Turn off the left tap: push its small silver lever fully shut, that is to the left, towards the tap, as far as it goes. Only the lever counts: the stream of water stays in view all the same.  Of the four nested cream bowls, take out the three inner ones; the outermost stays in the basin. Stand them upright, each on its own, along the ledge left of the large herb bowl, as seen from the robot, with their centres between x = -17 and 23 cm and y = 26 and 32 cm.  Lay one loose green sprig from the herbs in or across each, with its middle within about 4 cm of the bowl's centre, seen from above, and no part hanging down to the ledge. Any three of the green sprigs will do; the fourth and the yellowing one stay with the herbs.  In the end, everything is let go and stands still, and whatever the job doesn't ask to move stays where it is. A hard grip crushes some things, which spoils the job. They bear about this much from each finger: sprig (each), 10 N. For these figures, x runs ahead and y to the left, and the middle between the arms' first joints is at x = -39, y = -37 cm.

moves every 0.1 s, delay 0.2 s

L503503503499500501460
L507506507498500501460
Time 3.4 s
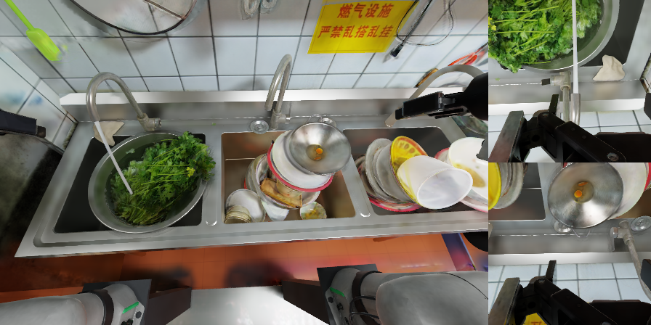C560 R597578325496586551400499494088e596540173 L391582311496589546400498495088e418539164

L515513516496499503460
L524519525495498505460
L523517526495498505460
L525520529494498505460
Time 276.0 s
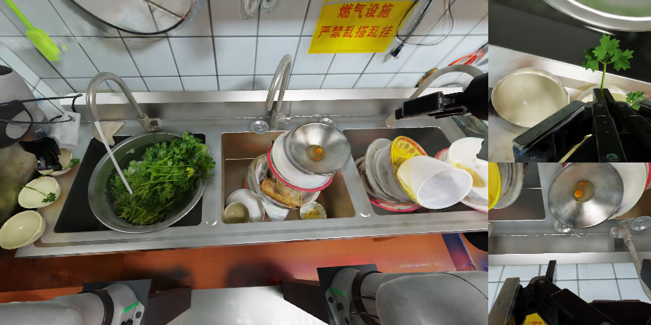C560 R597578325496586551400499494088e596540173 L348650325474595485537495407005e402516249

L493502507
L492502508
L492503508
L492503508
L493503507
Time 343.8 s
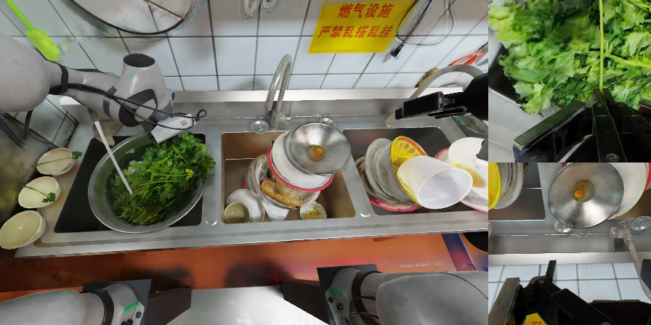C560 R597578325496586551400499494088e596540173 L432660361492600501423495437005e408525269

L490496485
L492494487
L493493489
L495492490
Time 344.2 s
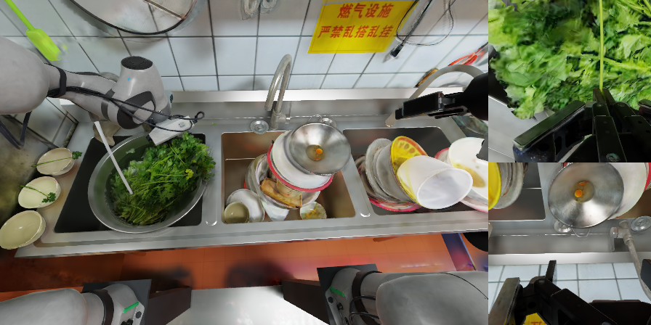C560 R597578325496586551400499494088e596540173 L431661359493600500423494437005e408525269

L495492491
L496493491
L496493491
L496494492
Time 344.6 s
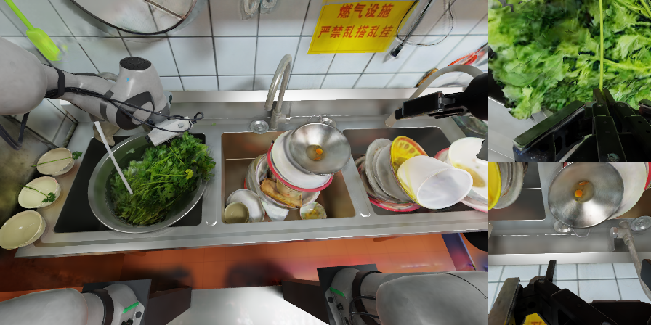C560 R597578325496586551400499494088e596540173 L431661359492600500423494437005e408525268

L496495494
L497496497
L499499499
hold
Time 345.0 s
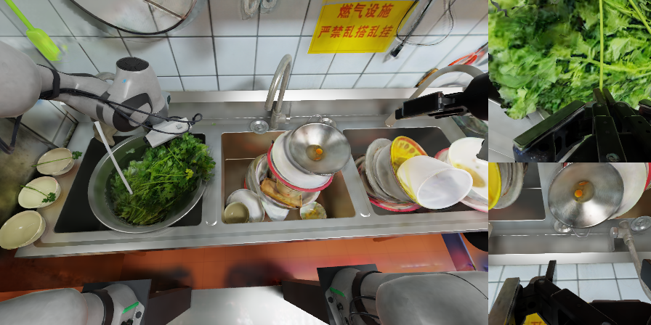C560 R597578325496586551400499494088e596540173 L429659356492600501423494437005e409523266

L501503502
L501503502
L501503502
L502503502
L502503502
L502503502
L502503502
L502502502
L501502503
L501501503
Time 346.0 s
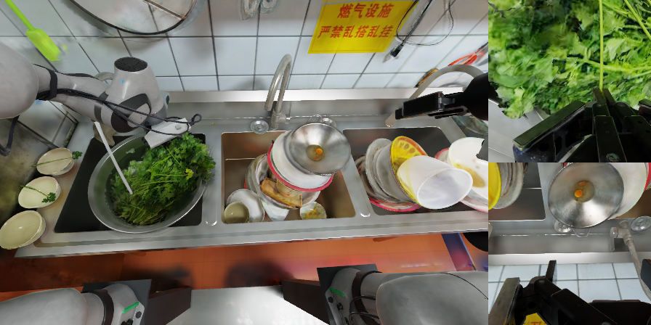C560 R597578325496586551400499494088e596540173 L429659356492600501423494437005e409522265

L501500503
L500499503
L500499502
hold
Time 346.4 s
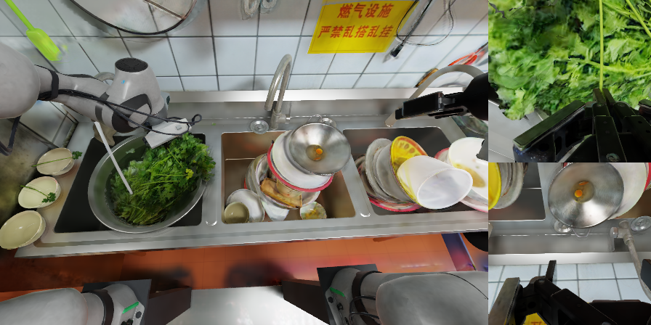C560 R597578325496586551400499494088e596540173 L430660357492600501423495437005e409523265

L497499496
L495499493
L493499490
L492499488
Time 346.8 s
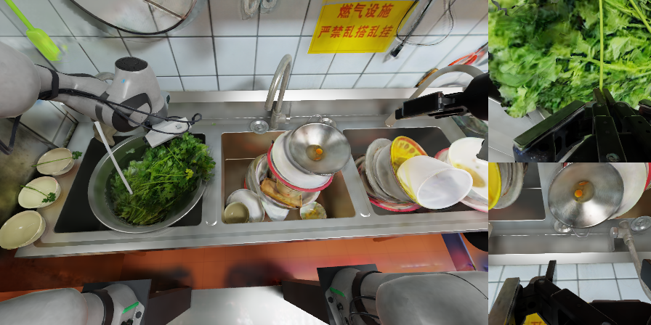C560 R597578325496586551400499494088e596540173 L430659357492600502423495437005e408523266

L491499486
L490498485
L491497485
L492495487
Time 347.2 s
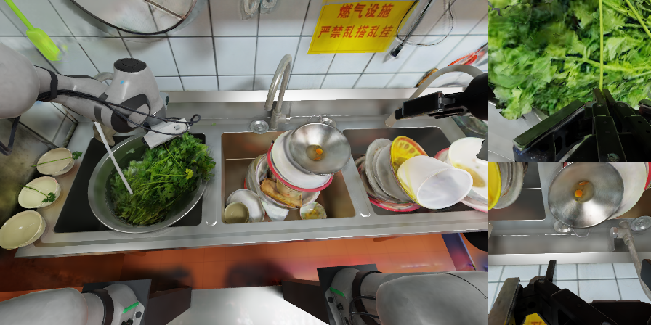C560 R597578325496586551400499494088e596540173 L428660356492600501423494437005e408523266

L494494489
L495492490
L495492490
L495492490
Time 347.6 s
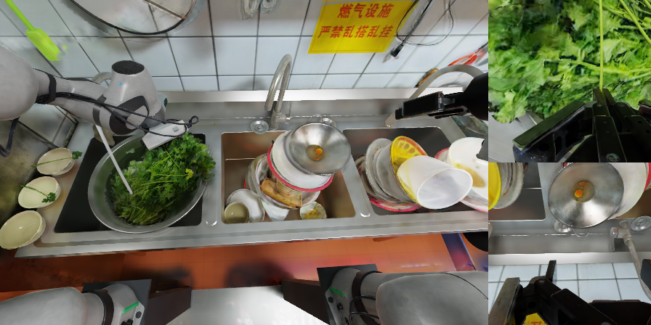C560 R597578325496586551400499494088e596540173 L427661355493600500423494437005e408523265

L495493491
L497494493
L499497496
hold
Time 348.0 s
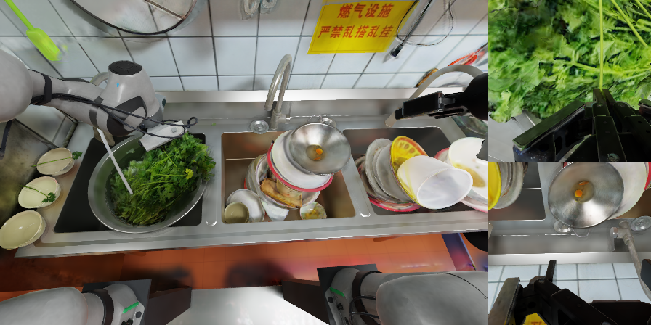C560 R597578325496586551400499494088e596540173 L426660353492600501423494437005e408522263

L502502501
L502503503
L502503503
L502503503
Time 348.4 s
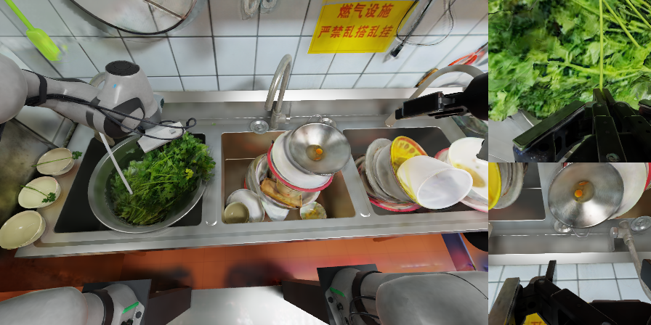C560 R597578325496586551400499494088e596540173 L426659352491600502423494437005e409521261

L502503503
L502503503
L502503503
L502502503
L502502503
L501501503
L501500502
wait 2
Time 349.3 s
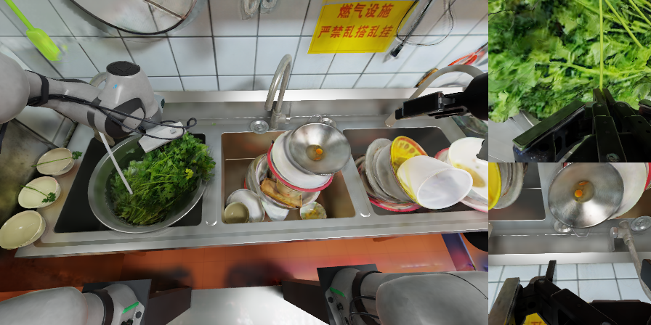C560 R597578325496586551400499494088e596540173 L426659352492600501423495437005e409521262

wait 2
L496499496
L494499493
L493499491
L492499488
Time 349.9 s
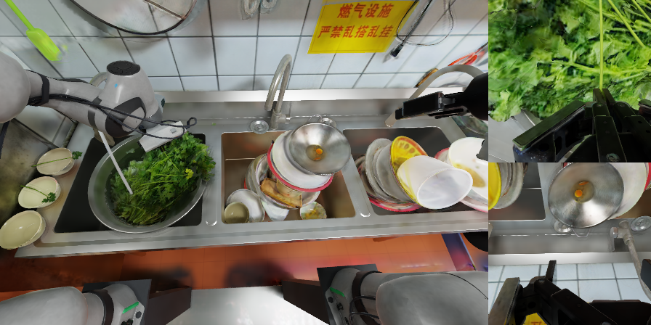C560 R597578325496586551400499494088e596540173 L426659353492600501423495437005e409521262

L492499486
L492498485
L493496486
L495495488
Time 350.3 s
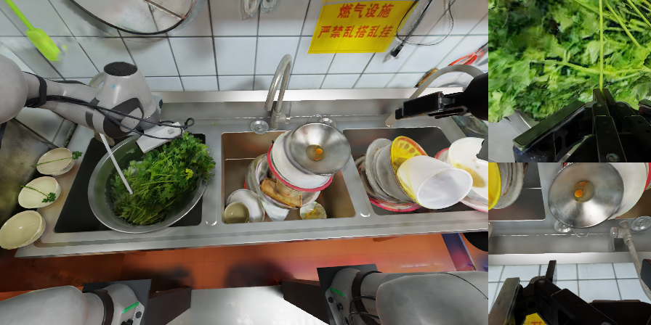C560 R597578325496586551400499494088e596540173 L424660352492600500423494437005e408521262

L496493490
L497493491
L497493492
L497493492
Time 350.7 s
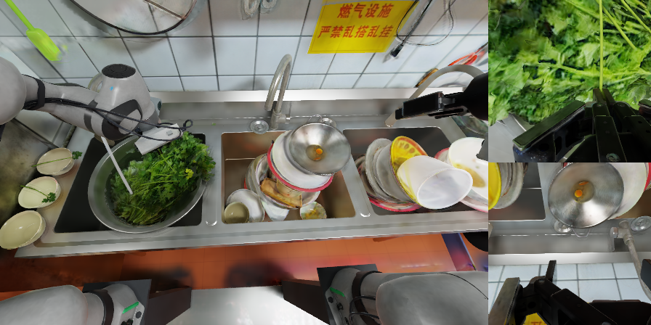C560 R597578325496586551400499494088e596540173 L424661351493600500423494437005e408521262

L497493492
L497495494
L498497497
hold
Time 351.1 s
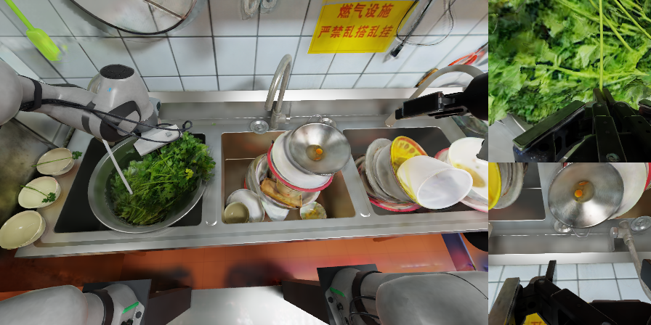C560 R597578325496586551400499494088e596540173 L423659349492600501423494437005e409520260

hold
L501502502
L501503502
L501503502
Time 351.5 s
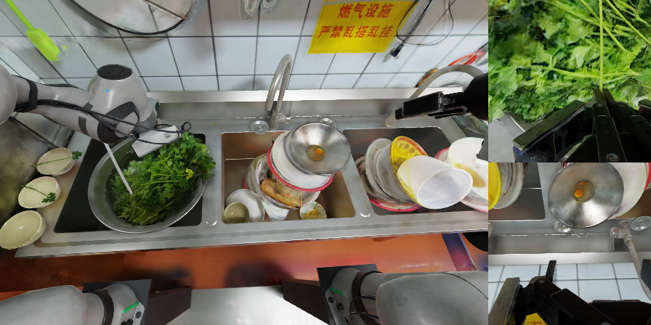C560 R597578325496586551400499494088e596540173 L423658348491600502423494437005e409519258

L501503502
L501503502
L501503502
L501503502
L501502502
L500502502
L500501503
L500500503
L500499503
L499499502
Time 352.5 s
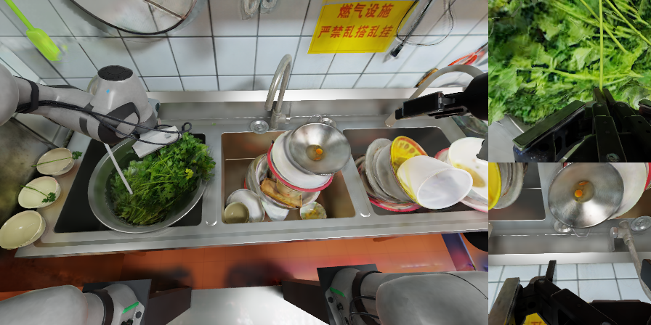C560 R597578325496586551400499494088e596540173 L423659348492600501423494437005e409519258

hold
hold
hold
L498500496
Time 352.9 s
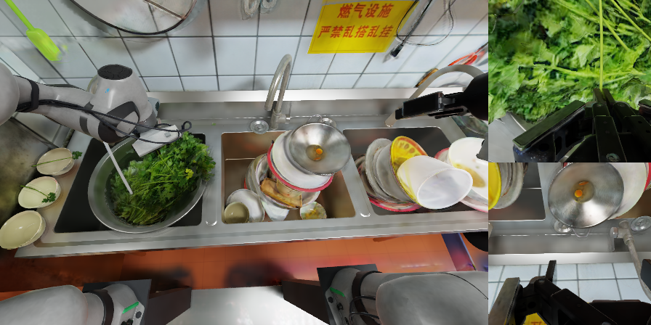C560 R597578325496586551400499494088e596540173 L423659349492600502423495437005e409519259

L496500493
L494500491
L493500488
L492499486
L491498485
L492497486
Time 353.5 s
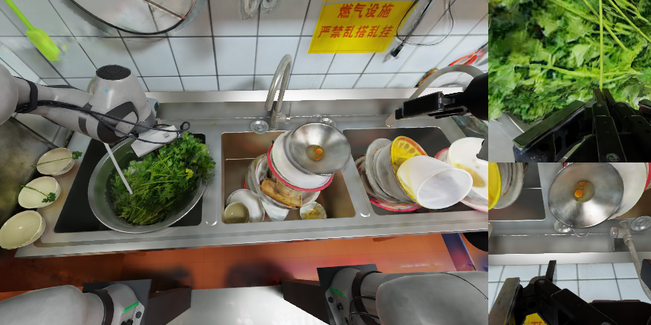C560 R597578325496586551400499494088e596540173 L422660348492600501423494437005e409519259

L493495489
L495494490
L496493491
L496493492
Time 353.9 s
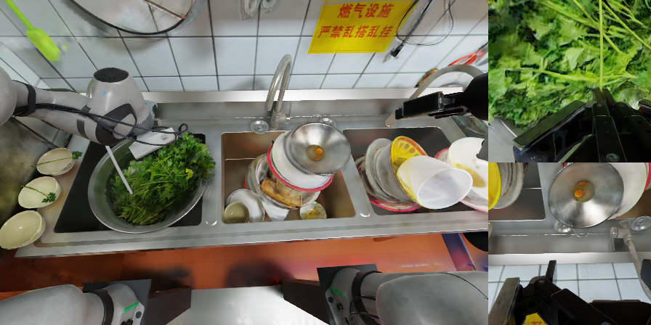C560 R597578325496586551400499494088e596540173 L421661347493600500423494437005e408519259

L496492492
L496493492
L497494494
L498496496
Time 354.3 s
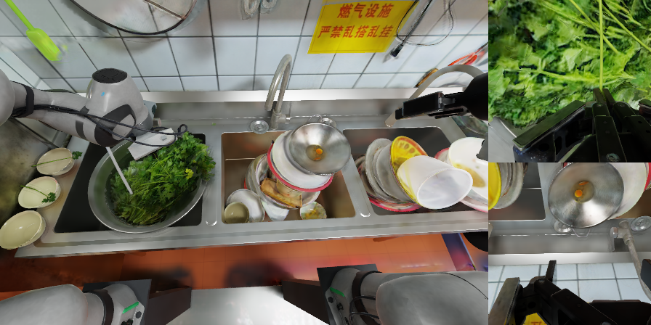C560 R597578325496586551400499494088e596540173 L420660345492600501423494437005e409519257

hold
L501501501
L502503503
L502503503
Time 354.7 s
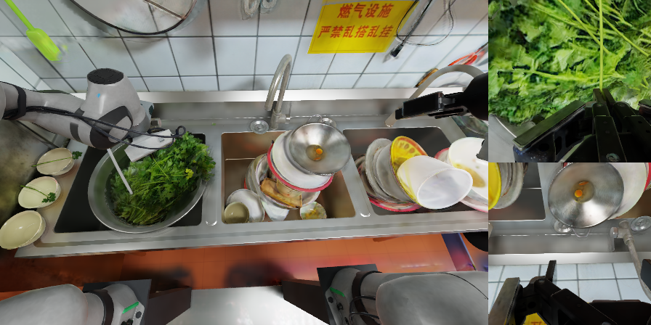C560 R597578325496586551400499494088e596540173 L419658344491600502423494437005e410517254

L502503503
L502503503
L502503503
L502503503
L502503503
L502503503
L502502503
L501501502
hold
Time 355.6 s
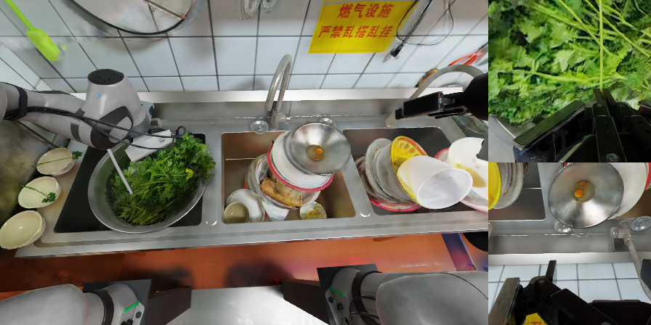C560 R597578325496586551400499494088e596540173 L419659344492600501423494437005e410518255

hold
hold
hold
hold
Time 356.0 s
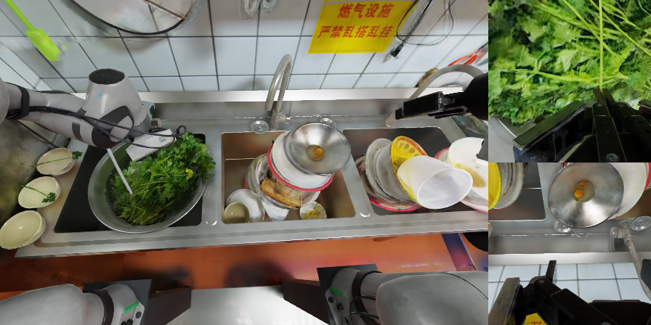C560 R597578325496586551400499494088e596540173 L420659345492600501423495437005e409518256

L497499496
L494499493
L493499491
L492498489
L492498487
L492497486
L493496486
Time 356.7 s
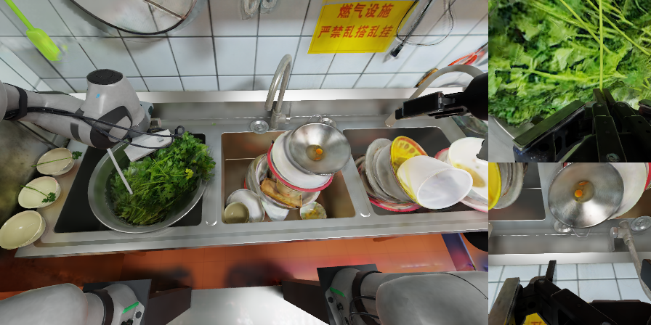C560 R597578325496586551400499494088e596540173 L418659344492600501423494437005e409518256

L495495488
L496494489
L497493491
L497493492
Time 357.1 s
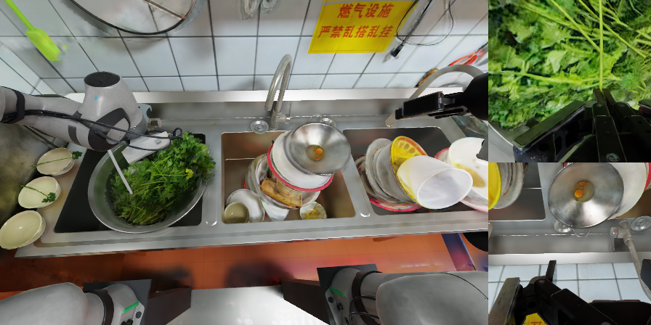C560 R597578325496586551400499494088e596540173 L417660343493600500423494437005e409518255

L497493492
L497493492
L497494492
L498495494
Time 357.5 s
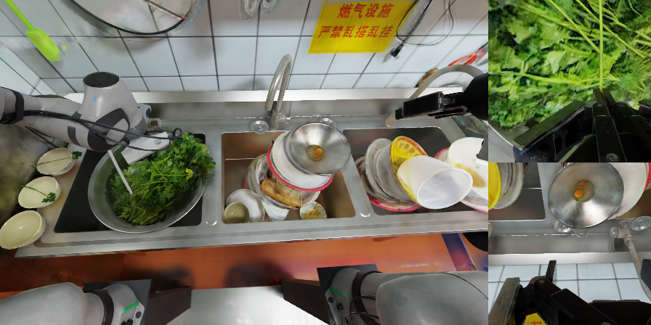C560 R597578325496586551400499494088e596540173 L417660342493600500423494437005e409517254

L498497497
hold
hold
L501502502
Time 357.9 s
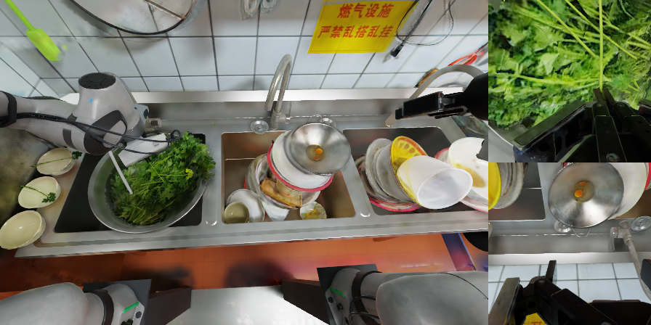C560 R597578325496586551400499494088e596540173 L416658340491600502423494437005e410516251

L502503502
L501503502
L501503502
L501503502
L502503502
L502503502
L502503502
L502502502
L501501502
L500500503
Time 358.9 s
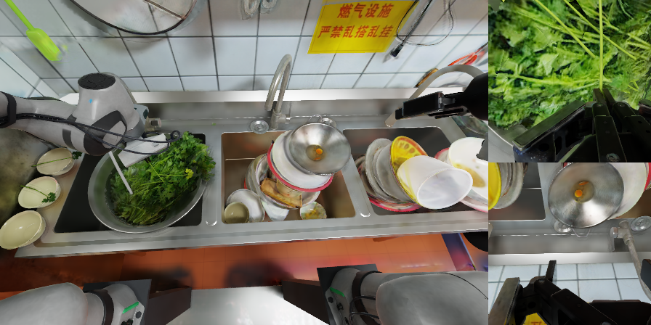C560 R597578325496586551400499494088e596540173 L416659340492600501423494437005e410516251

L500499503
L500499502
hold
hold
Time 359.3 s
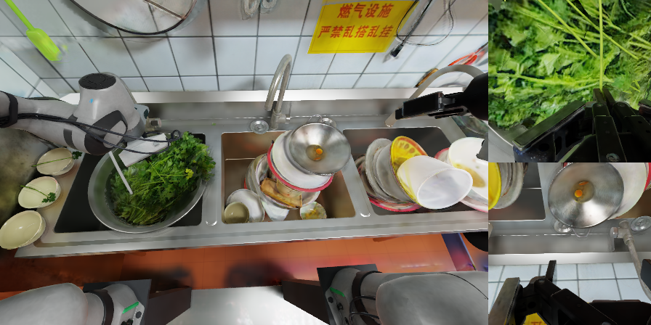C560 R597578325496586551400499494088e596540173 L416659341492600502423495437005e410517252

L497500495
L495499493
L493499490
L492499488
L491499486
L491498485
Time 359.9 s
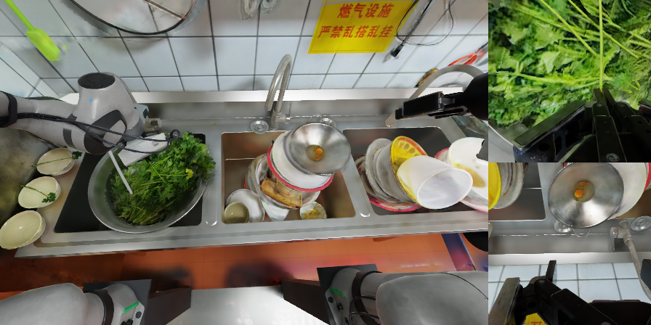C560 R597578325496586551400499494088e596540173 L416659341492600501423495437005e410517252

L492497486
L493495488
L494494490
L494493491
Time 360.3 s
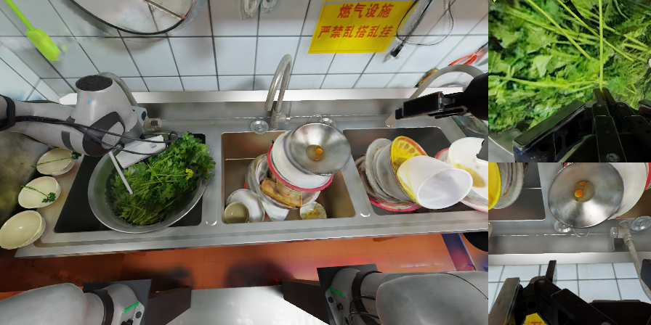C560 R597578325496586551400499494088e596540173 L414660339493600500423494437005e410517252

L494493492
L494493492
L494493492
L495494494
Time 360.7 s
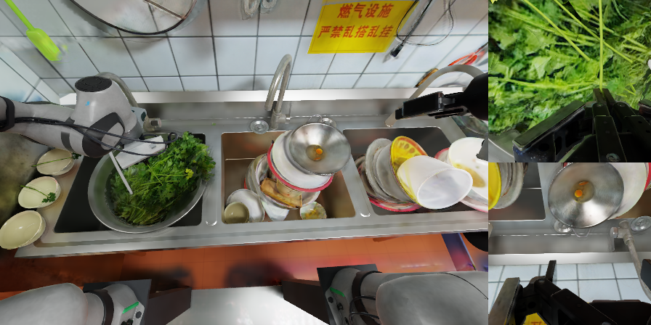C560 R597578325496586551400499494088e596540173 L414660338493600500423494437005e410516251

L498496496
hold
L503501501
L503503502
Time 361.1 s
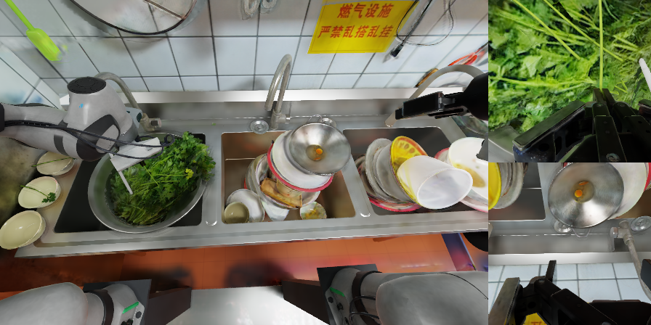C560 R597578325496586551400499494088e596540173 L412658336491600502423494436005e411515248

L503503503
L502503503
L502503503
L501503503
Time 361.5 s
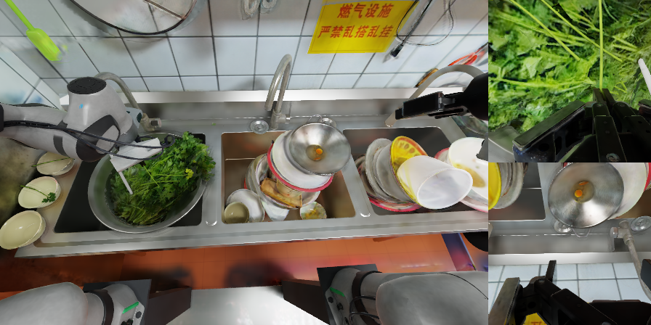C560 R597578325496586551400499494088e596540173 L413658336491600502423494437005e411515247

L501503503
L501503503
L501503503
L501502503
L501501503
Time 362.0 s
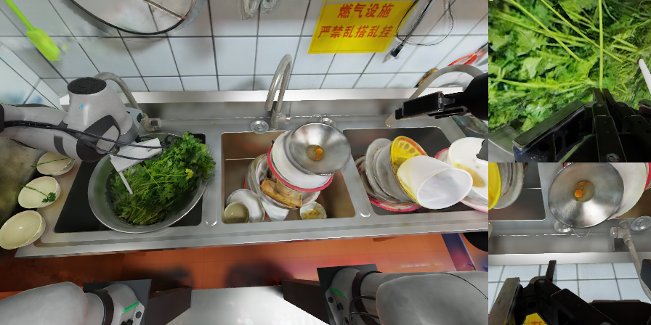C560 R597578325496586551400499494088e596540173 L413658336491600501423494437005e411515248

hold
hold
hold
hold
